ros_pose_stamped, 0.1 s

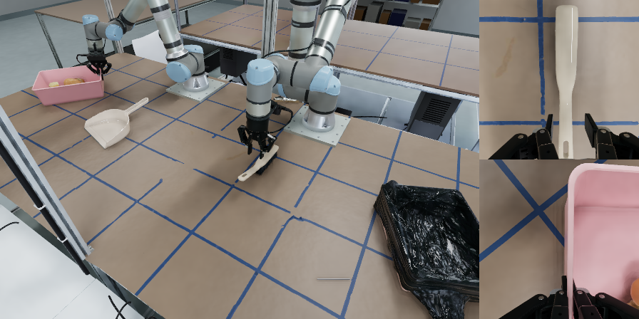R 282 -823 63, 10 -7 -99, 78 -61 12, 4. L 479 292 132, 0 0 -100, -1 100 0, 45. Camera 1158 643 763, -64 -40 -65, -53 85 0
right_pose: {position: {x: 0.2818, y: -0.8234, z: 0.0628}, orientation: {x: 0.897, y: 0.437, z: 0.030, w: 0.051}}
right_gripper: {position: 0.0044}
left_pose: {position: {x: 0.4786, y: 0.2923, z: 0.1316}, orientation: {x: 0.003, y: -1.000, z: 0.001, w: 0.000}}
left_gripper: {position: 0.0449}

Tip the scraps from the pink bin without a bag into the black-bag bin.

right_pose: {position: {x: 0.2820, y: -0.8235, z: 0.0743}, orientation: {x: 0.897, y: 0.438, z: 0.026, w: 0.051}}
right_gripper: {position: 0.0001}
left_pose: {position: {x: 0.4787, y: 0.2923, z: 0.1318}, orientation: {x: 0.003, y: -1.000, z: 0.001, w: 0.000}}
left_gripper: {position: 0.0452}
